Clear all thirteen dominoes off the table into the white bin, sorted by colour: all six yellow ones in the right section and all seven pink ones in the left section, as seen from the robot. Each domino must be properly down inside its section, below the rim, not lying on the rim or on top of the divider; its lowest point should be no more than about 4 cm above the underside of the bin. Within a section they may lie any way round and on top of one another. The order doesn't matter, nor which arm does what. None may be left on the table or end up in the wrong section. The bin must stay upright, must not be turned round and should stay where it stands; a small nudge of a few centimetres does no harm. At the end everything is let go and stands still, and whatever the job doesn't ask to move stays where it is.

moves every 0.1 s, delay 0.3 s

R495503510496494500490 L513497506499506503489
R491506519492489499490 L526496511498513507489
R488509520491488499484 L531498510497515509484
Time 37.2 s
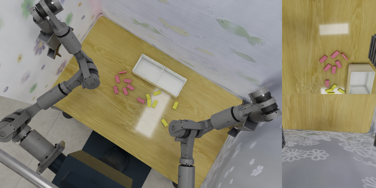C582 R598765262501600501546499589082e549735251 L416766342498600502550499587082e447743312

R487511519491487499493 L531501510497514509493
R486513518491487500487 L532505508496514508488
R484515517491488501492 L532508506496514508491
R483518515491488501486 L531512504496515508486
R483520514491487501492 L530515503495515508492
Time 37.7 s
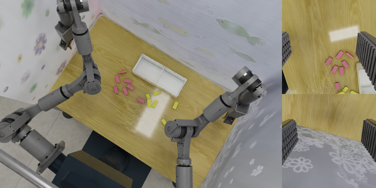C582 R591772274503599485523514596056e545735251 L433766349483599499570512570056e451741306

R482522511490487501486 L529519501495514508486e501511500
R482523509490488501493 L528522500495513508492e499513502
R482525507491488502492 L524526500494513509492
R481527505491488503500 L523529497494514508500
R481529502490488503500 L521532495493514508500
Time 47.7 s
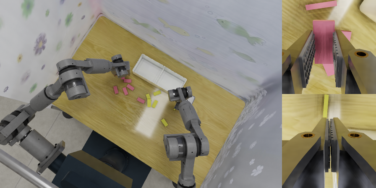C582 R548824295502600503411500546000e544697237 L486835330502600502599498485007e440701300

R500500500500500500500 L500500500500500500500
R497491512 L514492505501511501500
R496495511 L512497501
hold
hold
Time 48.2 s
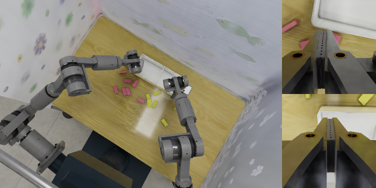C582 R544819305503600507413499549000e541697237 L497831332504600503594497466000e441704303

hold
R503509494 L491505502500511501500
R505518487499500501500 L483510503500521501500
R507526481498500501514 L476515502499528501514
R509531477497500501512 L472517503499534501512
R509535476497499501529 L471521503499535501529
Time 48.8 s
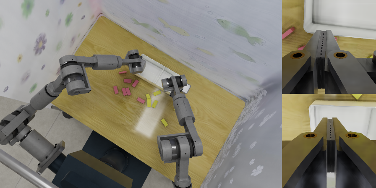C582 R545823301502600505413500549000e541698238 L492834333502600503587500451000e439705306

R510538477498499501520 L471523503499535502520
R509537478498500501515 L473524503499532502515
R508536479498500501505 L475525503498529501505
R505532486 L483523501499518500500
R503527492 L491521501500508500500
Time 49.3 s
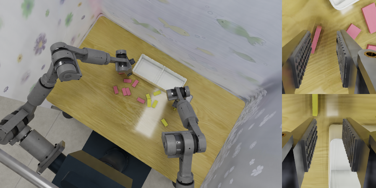C582 R550842290500600501412499548028e544703241 L477845335501600502537501407028e431707316

R501518496 L496515500500504501500
R500510499e507508504 L499509500
R500505500e507504502 L499505500
hold
hold
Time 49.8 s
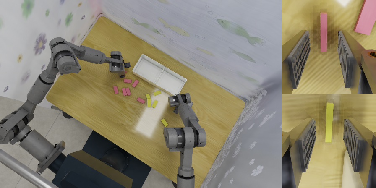C582 R552854286500600500412500548028e546710244 L473854335501600500520500402028e429713322

hold
R500508498499503500500 L501508501
R499516496499506500500 L502516502499501499500
R499512497500503500500 L501512501
R500505499 L500505500
R500502499500500499484 L499502500500500500484
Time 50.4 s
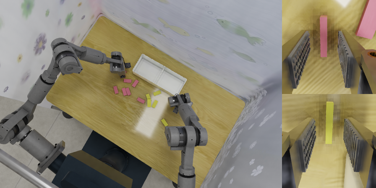C582 R551857285500600500415500552028e547712245 L473858336501600500519500402028e429715322

R500501500500500499484 L499501500500500500484
R500500500499500500485e506501500 L500500500500500500484
Re508500500
hold
hold
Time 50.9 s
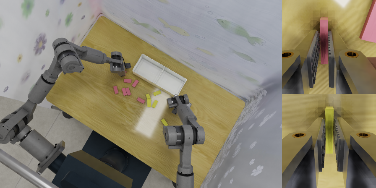C582 R551859285501600500415501552008e546714246 L473859336502600499519499402007e430717323

hold
hold
hold
hold
R500500500500500500493 L500500500500500500494
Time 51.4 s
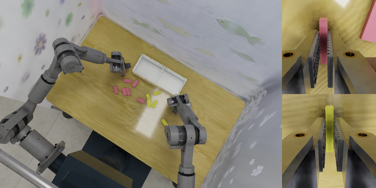C582 R551859285500600500415501552008e547714246 L473859336502600499519499402007e430717323

R500500500500500500493 L500500500500500500494
R500500500500500500495 L500500500500500500495
R500500500500500500495 L500500500500500500495
R500500500500500500495 L500500500500500500495
hold
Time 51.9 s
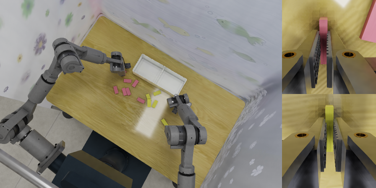C582 R551859285500600500415501552006e548711244 L473859336502600499519499402006e429715323

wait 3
R500481500 L500481500
R500462500 L501462500
R497448507502500500495 L515448505502508499495
R495440512 L526441509503515498495
R487448526505500498495 L542448512504523497495
R480459539507500497495 L553457517505531497495
R475478545507499497495 L556475518505532497495
R473493549508499496495 L553492514505531497495
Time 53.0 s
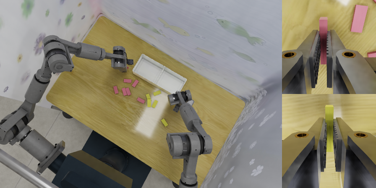C582 R549834289502600502415500553006e545700239 L482834340503600503496503400006e426708321

R473510547507499496495 L537509510504521499495
R474523544506499497495 L522521505502512500495
R481534531505499498495 L510538502501506500495
R488543518503499498495 L501552500
R495546506e504537514 L497555499
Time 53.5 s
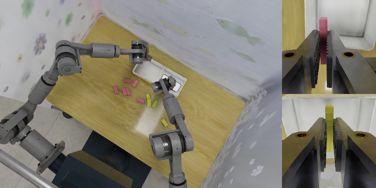C582 R535832315508598516415498552006e533707241 L505830347509599509450513414006e433718320

R498548499e510535513 L497554499
R497531497499500501514 L498534499500500501514
R500515498499500500511 L498516499499500500511
R500504501500500500510 L500505500500500500510
hold
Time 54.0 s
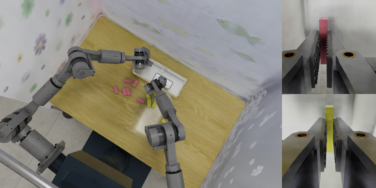C582 R532854319509598518414499551010e531724248 L505856346508599509449512415010e439733320

hold
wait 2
R500483499 L499486497
R500465499 L499472495
R501458489498494499500 L499464481499500500500
R501459477497487499500 L499461469498499501500
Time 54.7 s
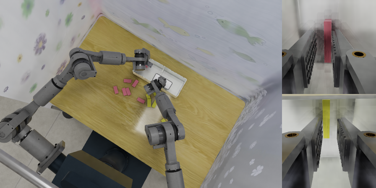C582 R532852318510598517414499551015e532722247 L505856346508599509449512415015e439732319

R502471460495478499500e522455482 L497467459498500502505
R503483448493472499500e527459482 L497475454498500501505
R503497443493470499513 L496489452498500501514
R502510440493469499513 L496502451498500502512
R503518440493470500517 L495513450497500502515
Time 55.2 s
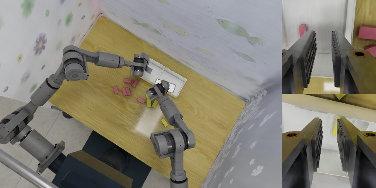C582 R533836302507599512402504521015e537704241 L503838329506600506450508414017e439717314

R503525440494470501511 L495520451498500502509
R503529444494472502507 L494526455498500503506e521505475
R503531449494474502500 L495529458498500502500
R502529466497484501500 L497528474
R501526483499493500500 L497525488
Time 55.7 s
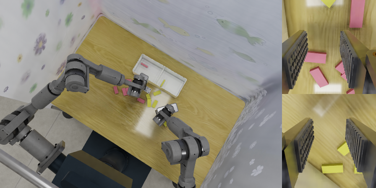C582 R534846271501600503407502462033e544698238 L501846301503600500451501413033e444713305

R501518492499496500500 L498518494
R501510497e503509505 L499511498e502511504
R500504500 L500505500e499507506
hold
hold
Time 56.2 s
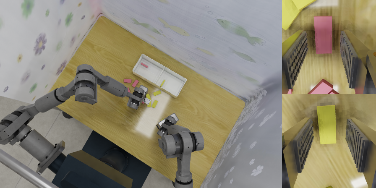C582 R535857262500600500415500447033e542704241 L500857294502600501451501413033e450718299

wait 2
R500507500500498500500 L501506500499499501500
R501514501500495499500 L503513501
R500511500500496499500 L502511501
R500505500 L499506500
R500502500500500500496e507502501 L500502500500500500496
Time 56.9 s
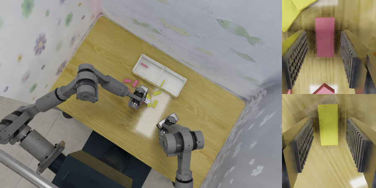C582 R535860262500600500417500444033e543706242 L501860294501600499452500412033e451721300

Re508502501
R500500499499500500492 L500500500500500500492
R500500500499500500495 L500500500500500500495
R499500501500500501486 L500500500500500500487e498504505
R501500500500501500489 L500500500500500500490e498504506
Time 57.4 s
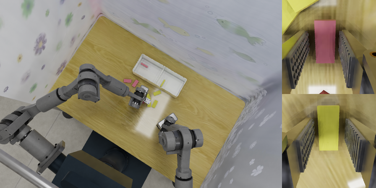C582 R534861262500600500418500443027e543708243 L501861294501600499452500412026e451724301

R500500499500501500493 L500501498500500500494
R500500500
hold
hold
R500500499500499500507
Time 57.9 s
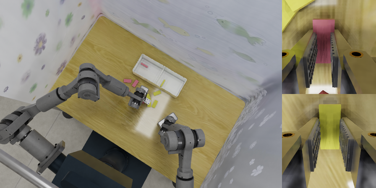C582 R534861262500600500418500443018e544708243 L500861294501600499452500412013e451724302

hold
hold
hold
hold
hold
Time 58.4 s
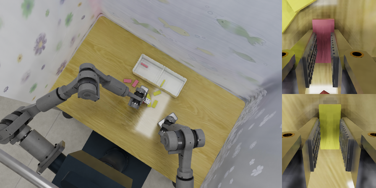C582 R534861262500600500418500443018e544708243 L501861295501600500452500412017e451724302

hold
R503489515502509499500 L501484503
R506478531503517498500 L502469505500500500506
R508468545505522499500 L509463520502500498500
R508463552507527499500 L514460534503501496500
R510462555507528499500 L517465543504501496500
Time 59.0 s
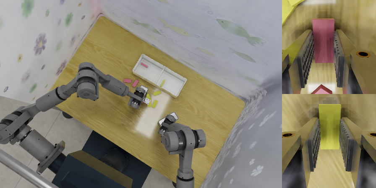C582 R537856270502600502409503458018e546705242 L501854296500600500452500412019e448721304

R510463554507527500500 L519470549505501495500
R509471555508527501500 L519480551505501495500
R510479555508526501500 L518489550505501496500e497506507
R510496552507526501500 L518503548505501496500e501516507
R509509552507527501500 L515515546504501496500
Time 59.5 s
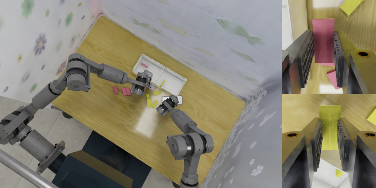C582 R542838296506599512400506506015e548703240 L510838318508599507450511414019e443716309

R508525543506522501500 L510527533503500497500
R505538533505516502500 L506534520
R503543517502509501500 L502535508
R501544505501503500500 L500534501
R499528500500501500515 L499523500500501500514
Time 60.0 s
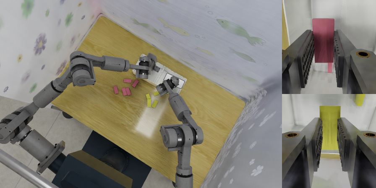C582 R546847323511597521413499549015e544718247 L517848340515598514451520415019e443727313

R499514498499500501515e508511502 L498512499500501500511
R500505501500500501511e508504501 L499505499500500500509
hold
hold
hold
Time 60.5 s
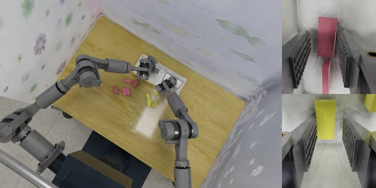C582 R546858323511597521414498551028e543727250 L517857340515598514450519415028e445734313

hold
R498483498500499499500 L497481499500499500500
R495467496499498499500 L494463498499498501500
R484460488497493500500 L481453491497492501500
R473458478495488501500 L468449485495487501500
R465465472494484501500 L456460481494484503505
R460476468492482501500 L452472481494481503505
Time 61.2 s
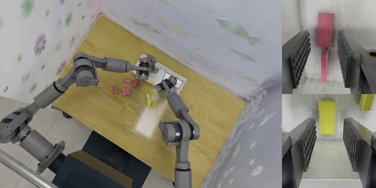C582 R544847320511598519411501546028e543721248 L512846337512599513455517412028e442725314

R459494467492482501508e497491496 L452493479494481503507
R458509467493481502508e497501500 L452509479494482504505
R460522467493482503506 L465522487496488503500
R465529470494485503500 L478533492498493502500
R478531480496490502500 L490539497499496501500
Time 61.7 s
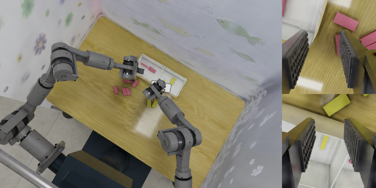C582 R520841301503600506401503510033e540712245 L485838325503600502489502401033e433707315

R489530490498495501500 L496543499
R495520495 L498532499
R499511498e506512504 L497519499
R500505499e508508503 L499508500
L499503500
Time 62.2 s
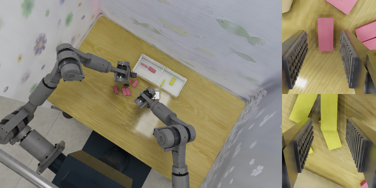C582 R512854292500600500400500497033e539718247 L480856323501600500494500400033e435712316

hold
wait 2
R502508499499502500500 L500507500
R504515497499503501500 L499515500499499501500
R502511498 L498512499
R500505499 L499505499
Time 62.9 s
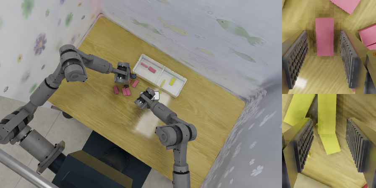C582 R512856293500600501400500498033e540721248 L481858323502600500495500400033e436716316

R500502500500500499493 L500502500500500500493
R500501500500500499493e508506502 L500501501500500500493
R500501500500500500488e512506502 L499501500500500500488
R499501500500500501495 L500500500500500500495
R500500500500500500491 L500499500500500500492
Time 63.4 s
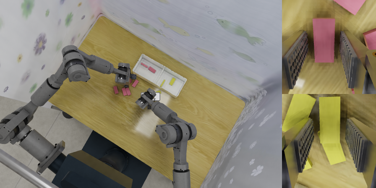C582 R512859293501600501400501499026e541724249 L480862323501600499496499400026e437719317

R500499500500500500494 L500500500500500500494
hold
hold
hold
R500500500500500500506 L500500500500500500506
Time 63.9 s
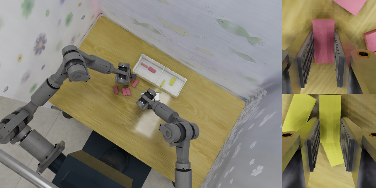C582 R513859292500600500400500500019e543724249 L480862323501600499496499400019e437717316

hold
R502488501500501500500 L500482500
R503476503 L500465500
R511469512502506499500 L511454504501491499500
R520466518504510498500 L519449507502481498500
R526467523505511498500 L529453511502470498500
R529467527505513498500e514484493 L538458515502460497500
R530473527505514499500 L543471517502457496500
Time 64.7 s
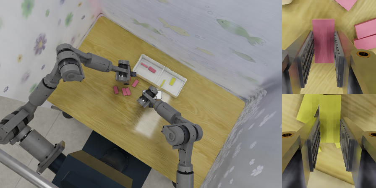C582 R519846297502600503401501510019e547717247 L485842325501600500518500402019e436710313

R530478527506514499500 L541483516501457497500
R530488526506514499500 L534496515501465497500
R530495526506514499500 L526507511501473498500
R529506525505513499500 L514519506500485499500
R527517523505512500500 L504530501500496499500
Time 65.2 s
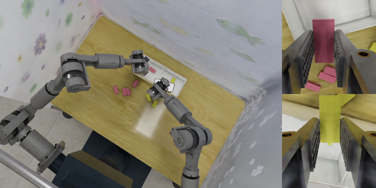C582 R535834311506599512407502536019e552714245 L505831333505600504580498440019e442710305

R520527516504509500500 L500537500500499500506
R512533509502505499500 L499543500e505532509
R506534503 L498544499e504533511
R501533499 L498542498
R499522499499500500514 L499528499499500500514
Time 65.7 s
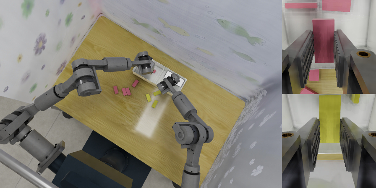C582 R546846321510598518414499552019e553721247 L507849335505600505585498448019e448723305

R499512499499500501511 L499514499499500501511
R500506499500500501508 L499505500500500500509
hold
hold
hold
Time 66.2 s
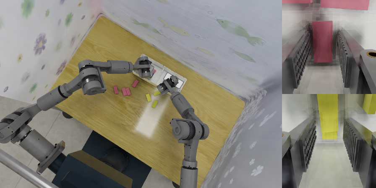C582 R546854321509598518414498552028e553728250 L507860334505600504585498447028e449732307

hold
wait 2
R498485498 L500486500
R496470496 L501472500
R487464486498499501500 L502464500
R479464474496498502500 L501460500
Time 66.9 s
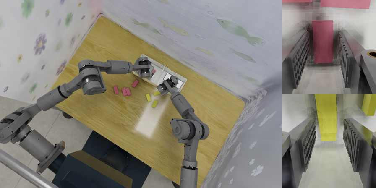C582 R546853319509598517414499552028e553725249 L506858334504600504585498447028e448729307

R473474466495498502500 L493465493500501501500
R470485462494498502500 L487471486
R468502460494498503507 L479484478498502502507e487471500
R468515460495498503507 L470498471497503503507e487476501
R471526463495497503506 L476514475498503502506
